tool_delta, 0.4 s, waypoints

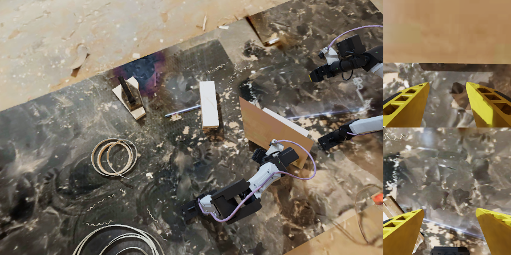R 625 839 514, -15 94 30, 89 0 45, 89. L 356 957 114, 17 94 30, 87 0 -49, 64. Camera 1023, 0 96 27, 100 0 0

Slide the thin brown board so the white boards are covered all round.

R500500500500500500499 L521499510500500501501
